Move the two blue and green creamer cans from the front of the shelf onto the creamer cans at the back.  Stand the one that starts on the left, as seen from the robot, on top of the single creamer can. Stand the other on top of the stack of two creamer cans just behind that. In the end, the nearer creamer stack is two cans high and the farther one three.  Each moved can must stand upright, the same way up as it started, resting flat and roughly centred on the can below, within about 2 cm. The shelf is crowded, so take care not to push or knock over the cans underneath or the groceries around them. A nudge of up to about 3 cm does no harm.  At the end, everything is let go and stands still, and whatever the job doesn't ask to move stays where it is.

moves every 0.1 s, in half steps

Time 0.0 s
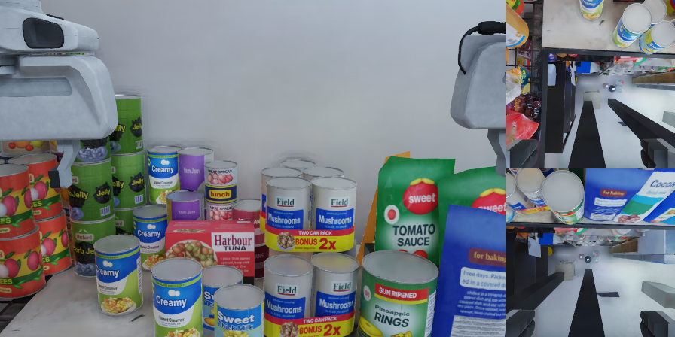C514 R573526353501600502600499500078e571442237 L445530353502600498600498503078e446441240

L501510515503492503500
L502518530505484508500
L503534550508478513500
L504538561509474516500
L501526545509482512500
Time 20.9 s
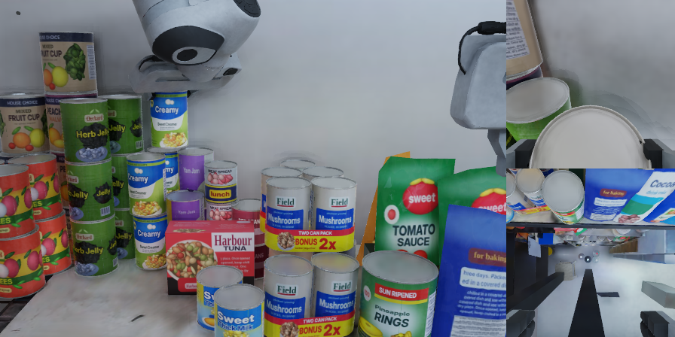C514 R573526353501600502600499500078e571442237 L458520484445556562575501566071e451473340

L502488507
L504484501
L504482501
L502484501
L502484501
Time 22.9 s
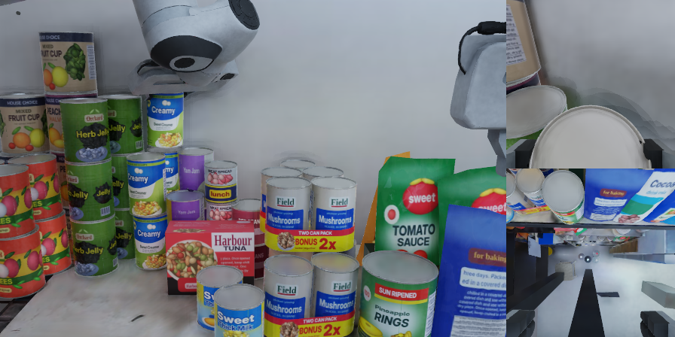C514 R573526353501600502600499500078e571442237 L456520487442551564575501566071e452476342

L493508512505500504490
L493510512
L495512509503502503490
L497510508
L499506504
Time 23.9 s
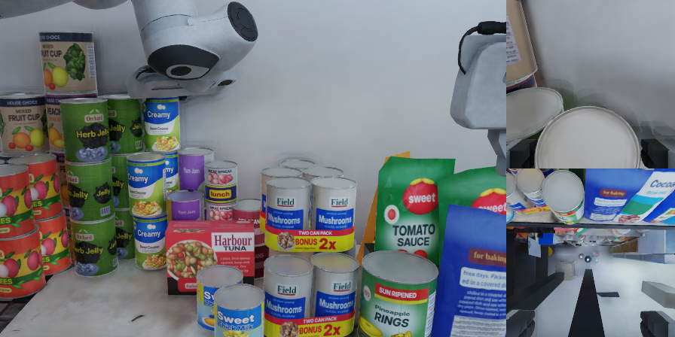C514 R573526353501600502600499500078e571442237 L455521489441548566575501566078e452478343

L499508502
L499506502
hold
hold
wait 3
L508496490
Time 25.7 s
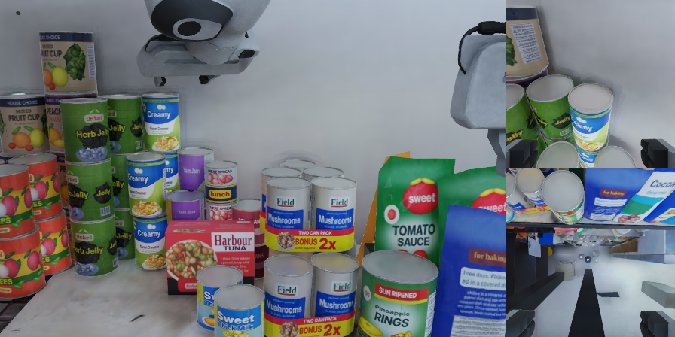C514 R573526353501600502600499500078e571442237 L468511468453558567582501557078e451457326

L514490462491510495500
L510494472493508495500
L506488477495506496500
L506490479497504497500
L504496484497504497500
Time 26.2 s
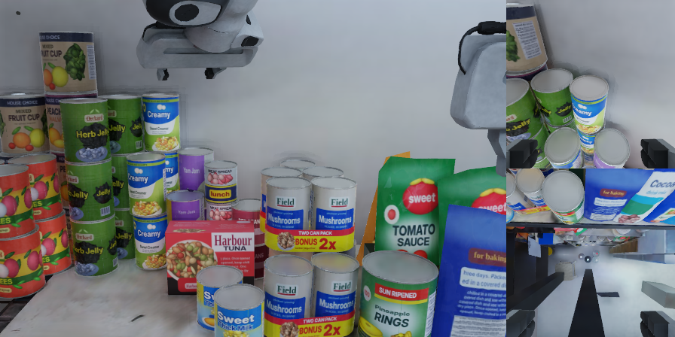C514 R573526353501600502600499500078e571442237 L471509462459563567586501552078e450452321

L503496486
L503496486496502499500
L505494485496504499500
L504494484
L500494487498502499500
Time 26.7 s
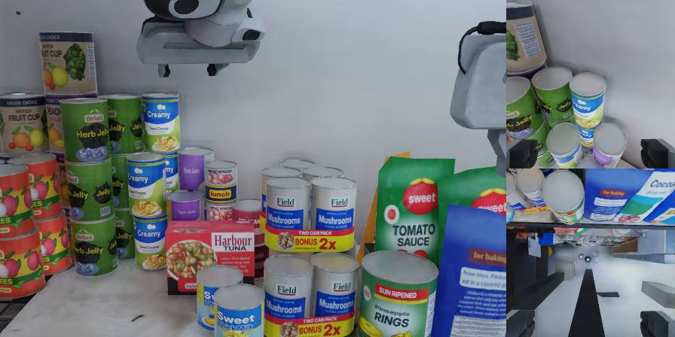C514 R573526353501600502600499500078e571442237 L473508459462564566587501549078e450450318

L501500492
hold
hold
hold
hold
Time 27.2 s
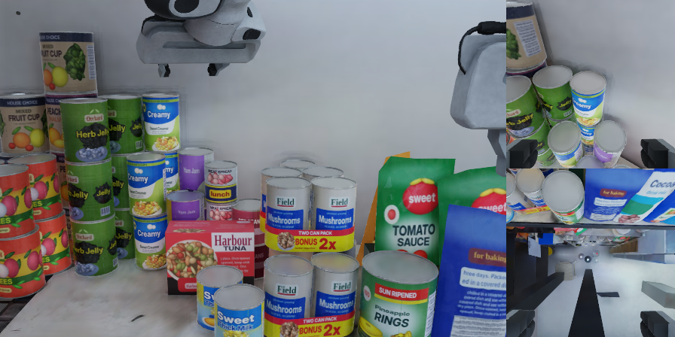C514 R573526353501600502600499500078e571442237 L473507459462565566587501549078e450450318

hold
hold
hold
hold
hold
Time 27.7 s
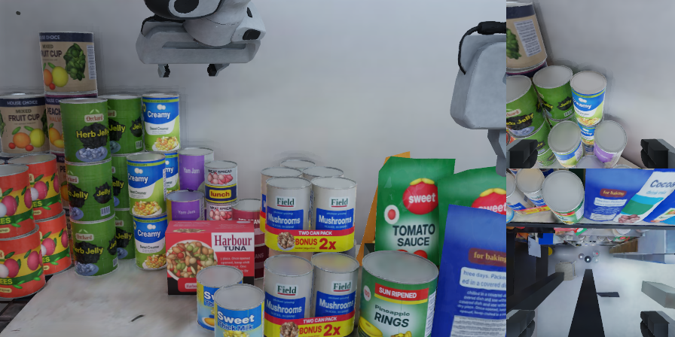C514 R573526353501600502600499500078e571442237 L473508459462565566587501549078e450450318

hold
hold
hold
hold
hold
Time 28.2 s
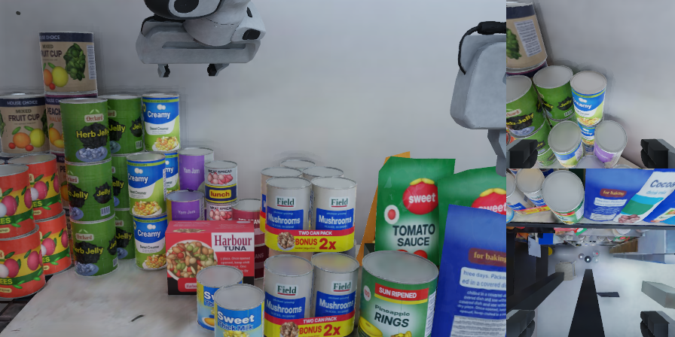C514 R573526353501600502600499500078e571442237 L473508458462565566587501549078e450450318

done
